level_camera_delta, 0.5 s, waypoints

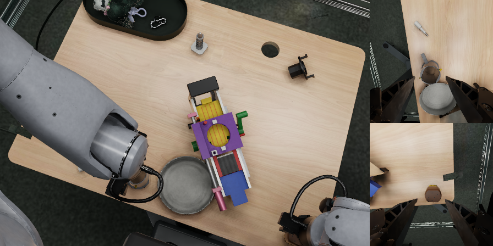R 250 856 4, -1 100 -1, 90 1 -44, 60. L -113 849 140, -1 100 0, 40 0 92, 66. Camera 937, 0 96 29, 100 0 0

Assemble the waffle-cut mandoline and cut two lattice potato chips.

R501503498500500500501 L499535501500499500501
